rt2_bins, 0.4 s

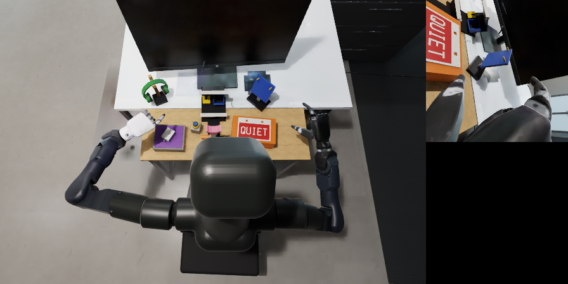R 392 -327 247, 73 58 -38, 57 -20 79, 93, tips 18 66 175, 19 174 184, 0 92 117, -19 97 119, -36 103 117. L 407 274 210, 69 -48 -55, -1 -76 65, 63, tips -5 82 166, -4 159 177, 10 97 113, 24 100 112, 41 104 109. Camera -16 19 1138, 31 1 -95, 0 -100 -1

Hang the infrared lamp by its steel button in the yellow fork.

0 128 128 128 128 128 128 17 128 128 128 128 128 128 128 128 128 128 128 128 128 128 128 118 122 110 173 131 90 75 128 128 128 128 128 128 128 128 128 128 128 128 128 128 128
